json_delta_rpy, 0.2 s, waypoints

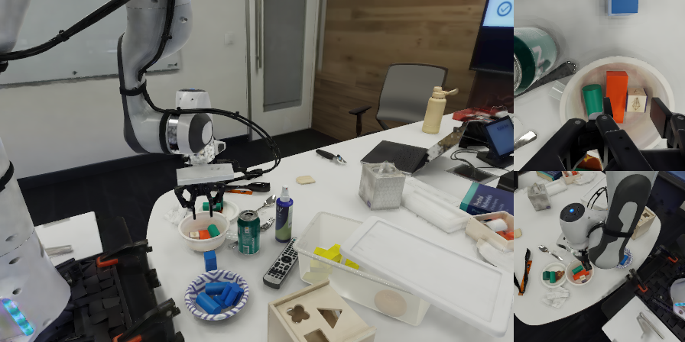R 400 212 125, -1 -2 -100, -96 27 0, 42. Camera 142 -521 628, 46 77 -44, 86 -51 -1

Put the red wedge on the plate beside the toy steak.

{"arm": {"position": {"x": 4.1, "y": 0.2, "z": -30.7}, "rotation": {"roll": 0.3, "pitch": 0.9, "yaw": 0.4}, "grip": 0.49}}
